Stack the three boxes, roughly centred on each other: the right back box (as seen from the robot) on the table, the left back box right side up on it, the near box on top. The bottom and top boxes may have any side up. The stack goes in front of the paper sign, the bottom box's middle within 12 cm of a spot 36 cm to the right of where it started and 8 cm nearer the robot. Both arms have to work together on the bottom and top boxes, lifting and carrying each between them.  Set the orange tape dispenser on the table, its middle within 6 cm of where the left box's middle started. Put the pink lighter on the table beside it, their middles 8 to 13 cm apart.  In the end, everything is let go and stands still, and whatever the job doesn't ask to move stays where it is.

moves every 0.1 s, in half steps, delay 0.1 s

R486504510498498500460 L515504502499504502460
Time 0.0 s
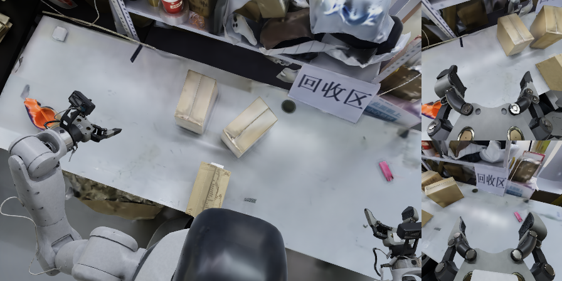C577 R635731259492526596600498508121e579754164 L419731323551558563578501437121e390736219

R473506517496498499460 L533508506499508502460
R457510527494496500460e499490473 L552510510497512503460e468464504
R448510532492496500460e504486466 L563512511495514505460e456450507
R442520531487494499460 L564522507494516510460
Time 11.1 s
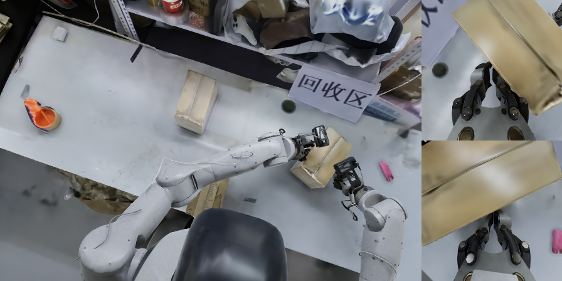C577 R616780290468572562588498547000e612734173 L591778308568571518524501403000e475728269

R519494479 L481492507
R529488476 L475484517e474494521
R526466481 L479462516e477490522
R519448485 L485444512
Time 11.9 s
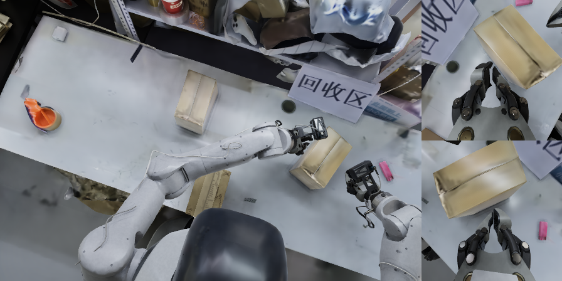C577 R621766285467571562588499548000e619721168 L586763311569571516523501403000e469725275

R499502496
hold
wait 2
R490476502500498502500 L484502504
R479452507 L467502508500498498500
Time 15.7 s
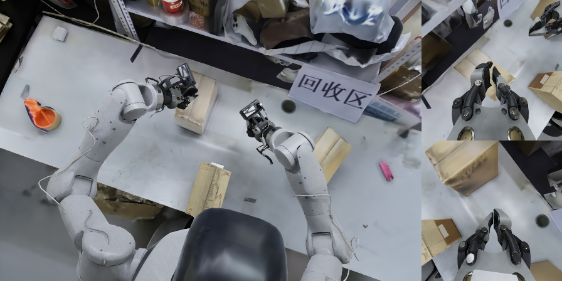C577 R532762332452568555577503564000e591739226 L486746347572562533542499409000e398724264

R437506535502494501500 L436518531502494500500
R437504537502494501500 L439526530502494500500
R437504537504494501500 L444532531501494498500
R442502533504496499500e450494531 L453540526500494498500
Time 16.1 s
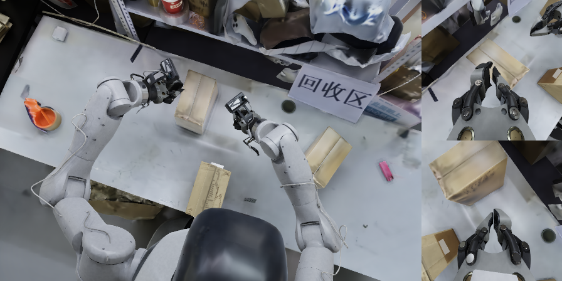C577 R520764340450567555575502566000e583738233 L474749354571560536545500411000e395723262

R451502527504496499500e455494526 L462540522500496498500
R456498521 L473534515501498498500
R477498514 L485520508
R480496511502496501500 L493518506
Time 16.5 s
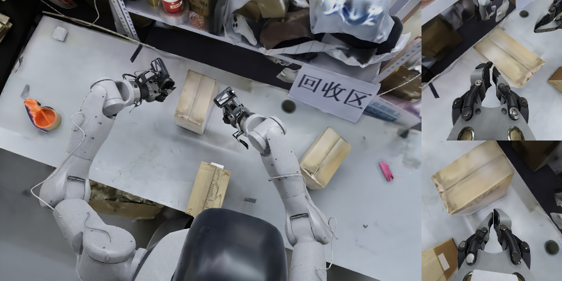C577 R512764345449566555573500568000e575736237 L466756357571559538547500412000e395724260

R481498513 L494518508
R480498511 L493520506500498498500
R482496511 L495516505
R486496510502498500500 L495514503
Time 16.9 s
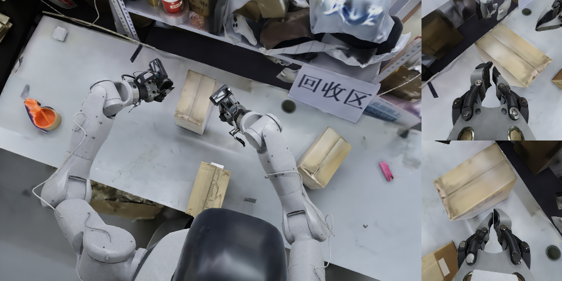C577 R509764347448565555573500569000e573735239 L465759359571558539548500412000e395725260

R487498507 L497510503
R487498507 L499510502501498498500e492490500
R487498507502498500500 L499512502e492490500
R487496505 L492514502
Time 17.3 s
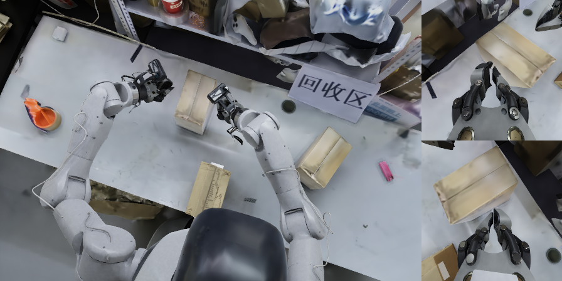C577 R507764348448565555572500569000e571734240 L464761359572557540548500412000e395724260

R491498504 L497508503
R495498503
R497498503
R496496501
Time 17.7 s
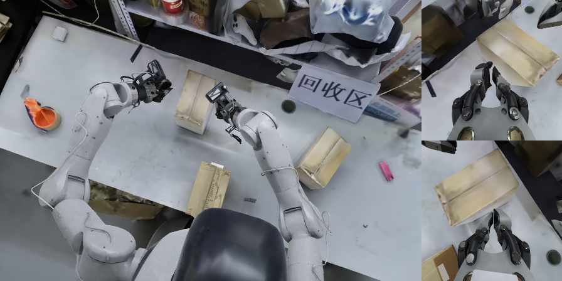C577 R506765349447565555572500569000e570734241 L463763360571557540549500413000e394724260

R496496501
hold
hold
hold
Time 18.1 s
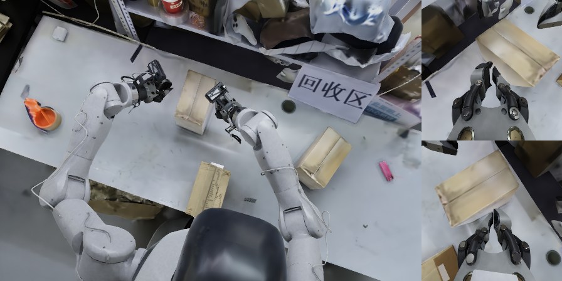C577 R505764349447565555572499570000e570734241 L463763360572557540549500413000e395724260

hold
R500524502500496500500 L507524494500498500500
R500550502500494500500 L516550490500496500500
R496566501 L521564486
R488568501 L520562489
R480550501 L517548494
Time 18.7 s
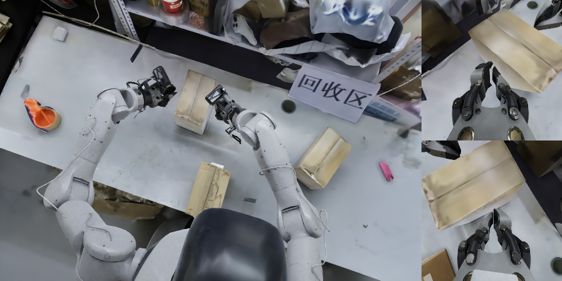C577 R505773350446564554570499571000e569734241 L467772359571557541550501413000e397728259

R480536501 L518534491
R482518501 L515516494
R486508501 L511508495
R488502503 L512502497
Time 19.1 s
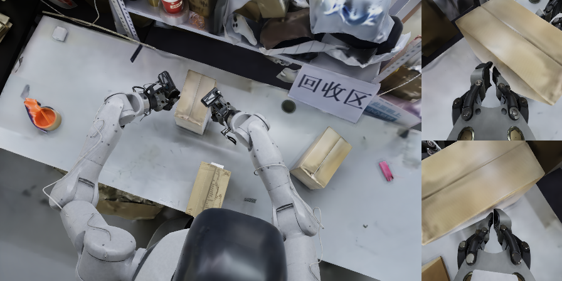C577 R501779350446565553570499572000e565734242 L470778357571557541550500413000e399730258

R490500502 L511502495e494492501
R490500502 L511502495e494492501
R486498501 L513500493
R486488501 L513488493
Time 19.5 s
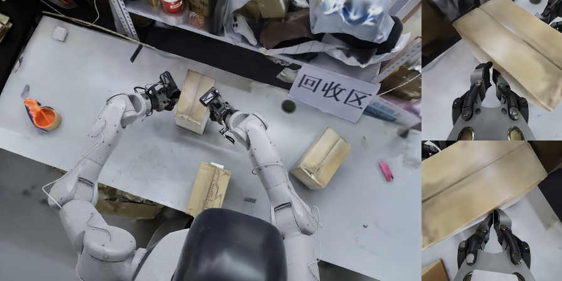C577 R500779351446565554570499571000e564733242 L471778357570557542551500414000e398729259

R485476500 L515478492
R485446500 L515448494
R485420500 L513424495
R486440501505498505500 L514442497
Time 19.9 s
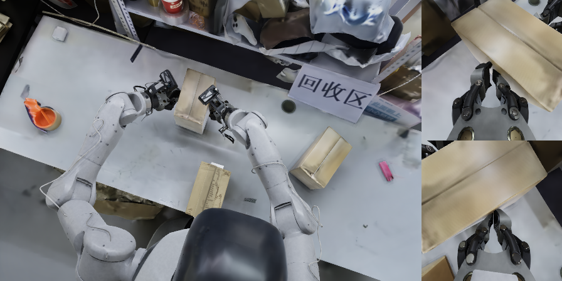C577 R500774351448567553571499571000e564733243 L471773357569559542551500414000e397728259

R485472500505498503500 L514476497
R487492497 L515496492
R487494497 L515496492
R486494495 L514496490
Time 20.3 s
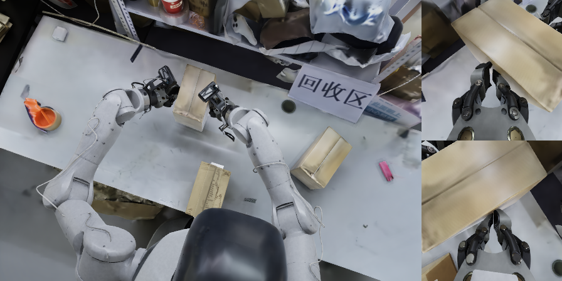C577 R500770352447565554571498571000e565732243 L471768358570558542551501414000e396726259

R486494495 L515496492
R486494495 L513496493
R485494498 L513496493
R484494496 L513496493
R484494496 L513496493
R484494496 L513496493
R484494496 L513496493
R484494496 L513496493
R498486490 L526490487
R509478485 L536482481
R526472479 L555472474501506498500
R537468474501502504500 L564468467500506498500
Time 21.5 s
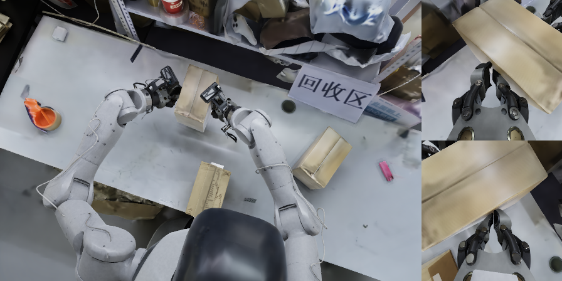C577 R503767350447566554570498571000e568733242 L474766356569558543552501414000e396727259

R545464472 L572464465499508496500
R546462470501502504500 L574462465501508496500
R548464469 L576462464501508496500
R549466467500502502500 L577462462501510498500
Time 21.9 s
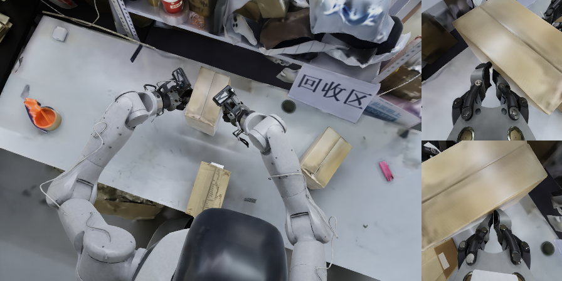C577 R513761345448565555572499569000e577736237 L485760352570559541550501414000e398728260

R549468467 L577464462500510498500
R550468469500502502500 L577464462499508496500
R550470469500504502500e527514468 L577466462501508496500e535520510
R549470467e527514466 L577466460501510496500e538520511
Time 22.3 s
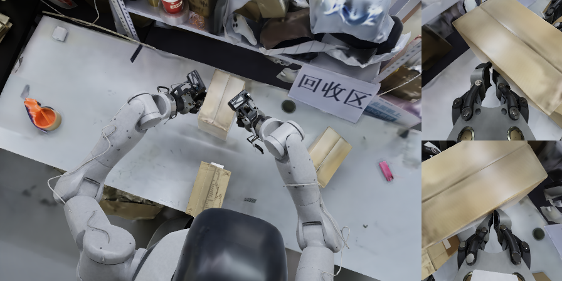C577 R526755339450566557574499567000e585737232 L497754347571559539548501412000e403729263

R547470467503502503500 L577466462501510496500
R549472467503502503500 L577466462501510496500
R551476464500504502500 L578470460500510498500
R551476466 L578470460500510498500
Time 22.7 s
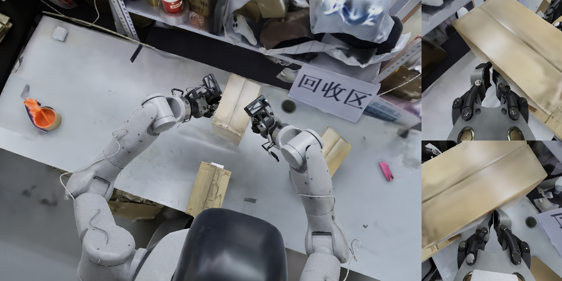C577 R538750333452565559577499564000e591739225 L510749341572559537545501411000e410732266

R551476466500502502500 L578470460501510496500
R551476466500504502500 L578470458501510496500
R551480464500504502500 L578472458501512498500
R551480464502504501500e547484459 L578472458501512498500
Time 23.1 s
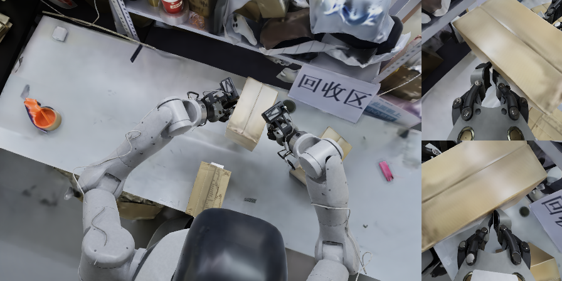C577 R550745326454565560579499561000e599738219 L523745336574558534541501409000e418733270

R551482464500504502500e549480457 L578476458499510496500e557510512
R553482466500504500500 L578478458499512496500e560510510
R553484466500504502500 L578478458499512496500
R551484464502504501500 L578480458500510498500
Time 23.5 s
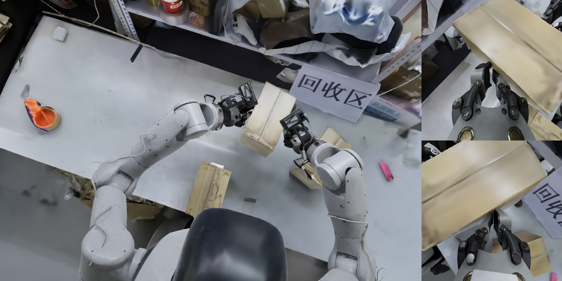C577 R563742320457565562582499558000e607735210 L536741331575558531537501407000e428734273

R551486464502504501500 L578482458500510498500
R551486464500504502500e539472449 L578482458500512498500
R551488464500504502500e539468449 L577484456500512498500
R553488464500504500500 L577484456500512498500
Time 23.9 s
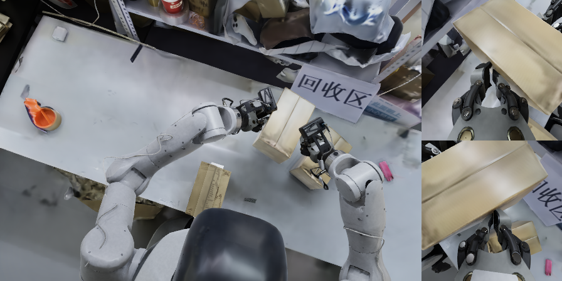C577 R576739313460565565584499554000e614731200 L549738325577558527533501406000e439733275

R553490464500504500500 L577486456500512498500
R551490466502504501500 L577486456500512498500
R551492466502506501500 L577490456500512498500
R551494466500506502500 L577490456499512496500
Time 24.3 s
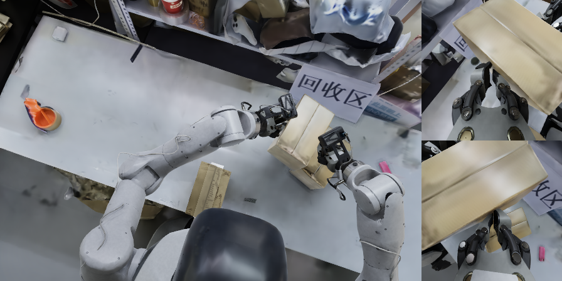C577 R589738306463565566587499549000e619726190 L563737320578558523528501404000e449731276

R551496464500504502500 L577492454499512496500e562494491
R551500464500504502500 L577494454500512498500e562492491
R553504466500506502500 L577496454498512499500
R553506466500508502500 L577498456500514498500
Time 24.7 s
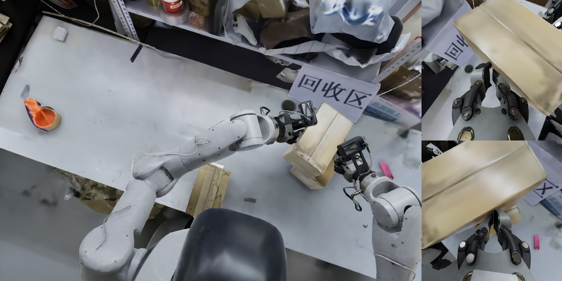C577 R602737299467565568589498545000e621721180 L577737314579558519523501403000e460729276

R547512467500506502500 L574504457500514498500
R544518468500506502500 L570508458500512498500
R529522476 L553512464500510498500
R515524486 L535516468500508498500
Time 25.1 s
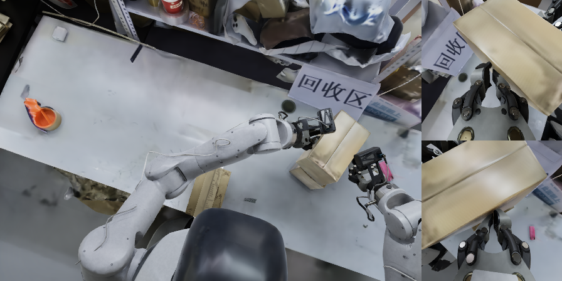C577 R613739293471565570592498540000e622718172 L589739310580558514517501401000e469726275

R500522494 L521514476
R493518498 L514512480
R490514501 L510508483
R490512501 L510506483
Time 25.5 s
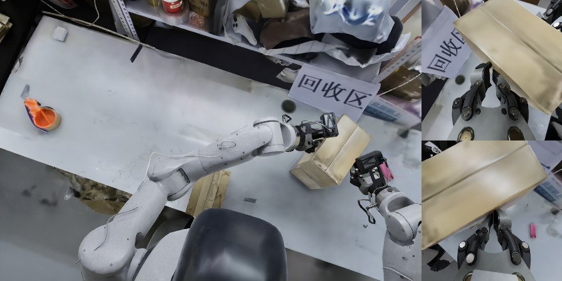C577 R616744292471565570592498539000e620719170 L591743308580559513516501401000e470726274

R498506492 L499502490
R508502483 L487500499
R519496479 L478492510
R530488478 L470486522
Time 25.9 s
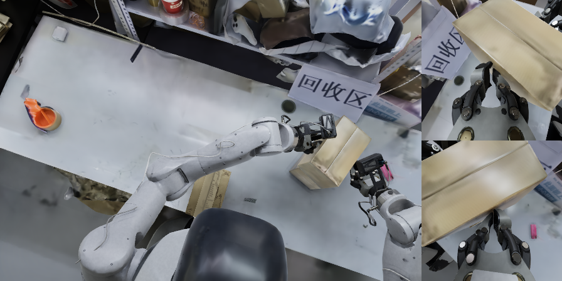C577 R617744290469564571591499541000e620720168 L590743308581558511513501401000e469726274

R525466483 L476464518
R519448487 L483444515
R513434493 L492428508
R508428498 L494424508
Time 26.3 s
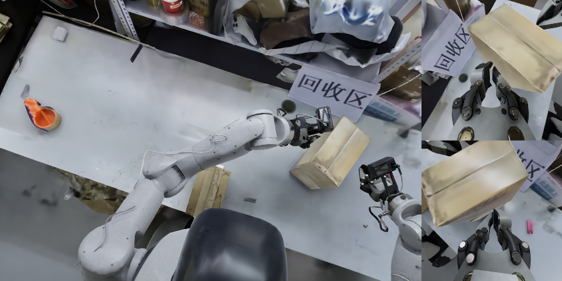C577 R620737287469564570591500540000e620718167 L586736311581558511513500401000e467724276

R504454499 L499452502
R504482499 L502480500
hold
hold
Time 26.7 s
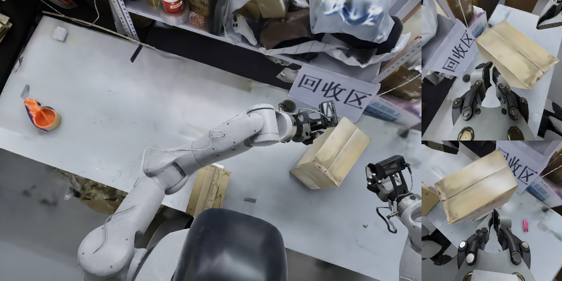C577 R621730286469564571592499540000e622714168 L586728312581557512514501401000e468722278

R485484489498498500500 L484506494500498498500
R470470481499496504500 L470512489
R461464475501494506500 L451522486499500496500
R456468472500492508500 L442524484499500494500
R449470472500492508500e496496484 L436526483499500494500
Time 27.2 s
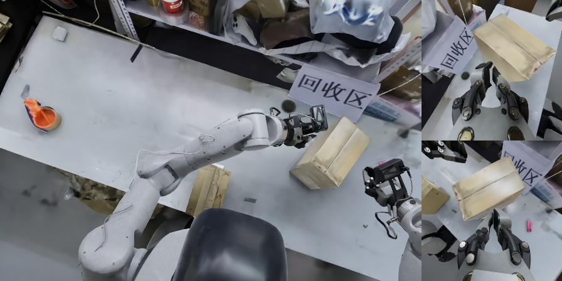C577 R614724282465563569590503543000e621715167 L579730309582555512514500401000e461727276

R449474472500492508500e497492480 L437522481500500494500
R446484472499490511500 L435518481500500494500
R444490473499490511500 L435518481500500494500
R442496473499490513500 L436516483500500494500
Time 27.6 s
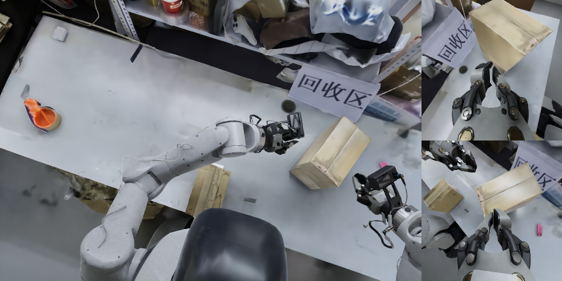C577 R603719277456560566586509549000e620715164 L566734305585552512514500401000e448735272

R440500474499490513500e491504480 L435516481500500494500
R439508478500488515500e490500476 L434514484500500494500
R439516478499488513500 L433514482500502494500
R439522480500490515500 L432512484500502494500e438522458
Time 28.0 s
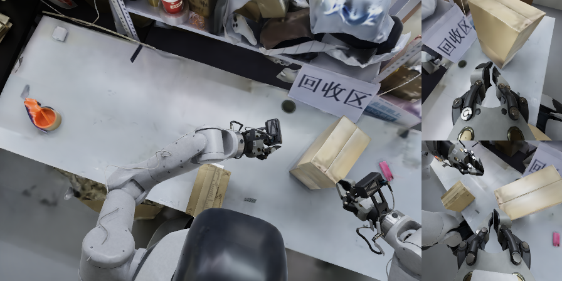C577 R590719272445555562581517556000e618718161 L554737301587548511513500401000e434741267

R440524482500490516500 L434512484499500494500e439520454
R440530484500488515500e489506480 L434512484499500494500
R441532486500488515500e491500480 L433512482500500494500
R443538486497488513500 L432510484500500494500
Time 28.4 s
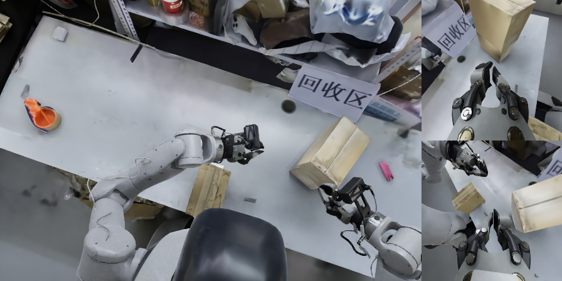C577 R578723269435548558574525562000e615721158 L540739298590543510512499401000e421743258

R443538486498490515500 L432512482499502494500
R443538488498490515500 L432512484499500494500
R444540489498490515500 L433512482499500496500
R444540489499490513500 L433512480499502496500
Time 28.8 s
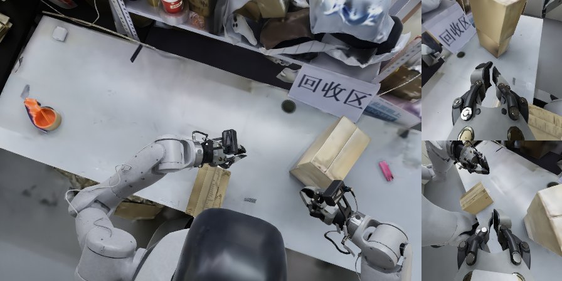C577 R567730267426542553566532568000e613724156 L527741294592539509511498401000e407742249

R444540489499490513500 L433512482499502494500
R444540491499490513500 L433514482497500495500e446480440
R447540493499490513500 L433514480497500495500e451478438
R447538493499490513500 L435514479497500495500
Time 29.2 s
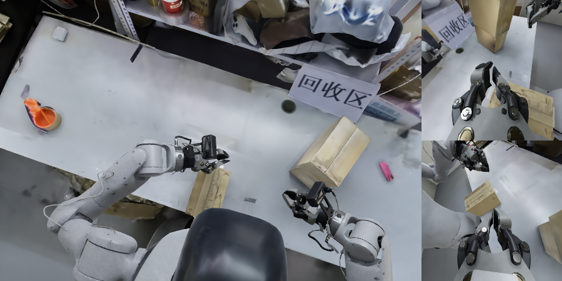C577 R555739265419536547559537572000e610727156 L514743290594534507509496400000e395737238

R447538493499490513500 L435518479495500497500
R447536495499490513500 L436520477493500498500
R447536495499492513500 L438522476493500496500
R445534495501492512500 L440526474493498496500
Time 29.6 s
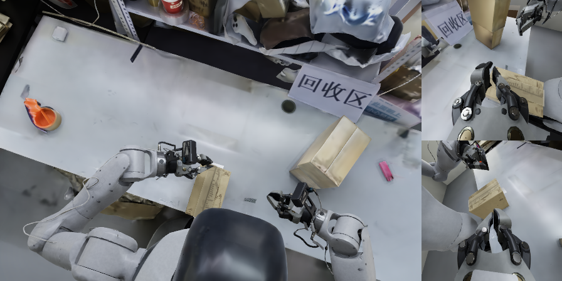C577 R544747264414529541550542576000e607732158 L501745285595531505508493401000e386731226

R443532494501492510500 L438532476493496498500
R443530496499492511500 L444534473491496496500e475458449
R443528494499490511500 L446536474489496497500e473454459
R467516498500494506500 L466528480492500500500
